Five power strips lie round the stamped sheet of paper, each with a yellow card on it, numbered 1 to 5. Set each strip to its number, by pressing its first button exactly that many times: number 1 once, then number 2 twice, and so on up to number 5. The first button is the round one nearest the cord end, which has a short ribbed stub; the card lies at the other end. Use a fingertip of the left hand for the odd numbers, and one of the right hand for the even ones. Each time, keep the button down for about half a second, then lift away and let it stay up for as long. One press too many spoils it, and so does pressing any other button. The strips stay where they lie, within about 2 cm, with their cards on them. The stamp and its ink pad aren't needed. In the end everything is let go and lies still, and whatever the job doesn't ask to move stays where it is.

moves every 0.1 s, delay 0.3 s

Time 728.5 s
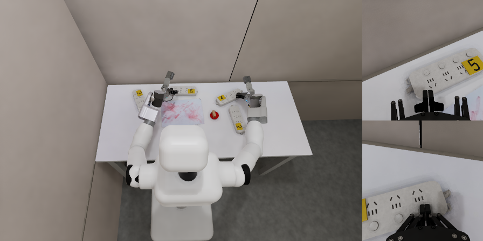C563 R606803465483570569597499525000e596747340 L485790465527565571593500464000e441761341

R499496499
R499487499
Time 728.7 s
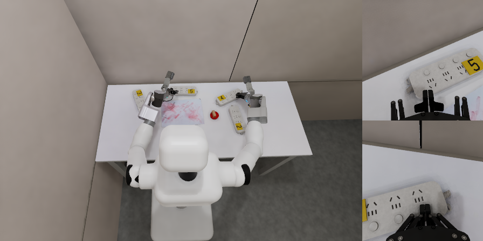C563 R606803465483570570597499525000e596747340 L485790465527565571593500464000e441761341

R499488501
R499491503 Le495498500
R498495502 Le495498500
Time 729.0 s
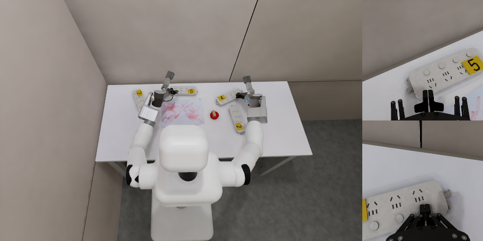C563 R606803464483571569597500524000e596747340 L485790465527565571593500464000e441761341

R499495502
R498495502
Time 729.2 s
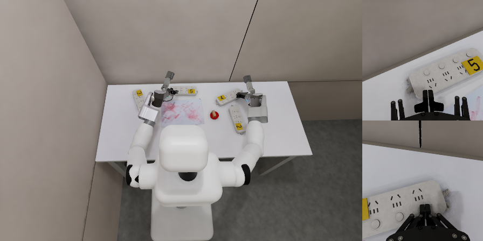C563 R606802464483571568597500524000e597747340 L485790465528565571593500464000e441761341

R499496502
R500497502
